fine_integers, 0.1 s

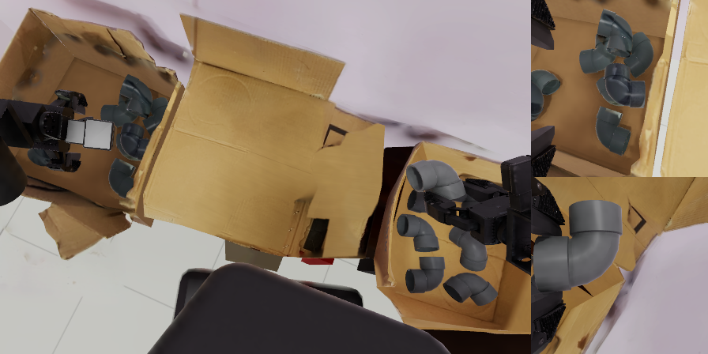R 350 -317 163, 53 25 -81, 41 -91 -1, 58. L 391 451 147, 27 12 -96, -96 2 -27, 82. Camera 161 28 864, 24 3 -97, 11 -99 0
35003,-31710,16287,-27980,-6007,-9068,5790,39073,45054,14748,-20211,20211,-1476,8219

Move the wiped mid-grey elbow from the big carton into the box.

34280,-35088,14892,-27831,-6087,-9328,1713,39073,45048,14740,-20204,20221,-1478,8236
